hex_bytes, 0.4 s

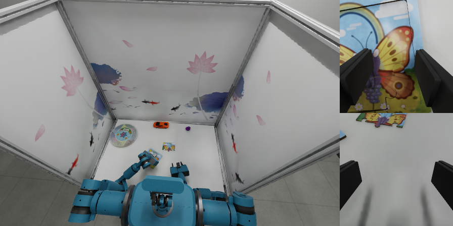R 80 1235 452, -13 63 77, 99 -1 17, 72. L -125 1267 505, 23 94 27, 74 1 -68, 43. Camera 1294, 1 76 65, 100 -1 0

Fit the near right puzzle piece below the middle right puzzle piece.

8008008008008008000007F6814814800800800BEA
